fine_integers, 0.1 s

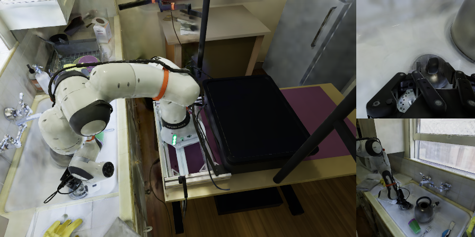R 564 52 27, 74 -28 -61, -37 -93 -1, 46. Camera 81 607 1058, -11 -64 -76, -99 17 0
56430,5247,2713,26417,-5092,12933,4644

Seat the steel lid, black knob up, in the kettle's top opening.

56338,5064,2589,26304,-5224,12733,4694
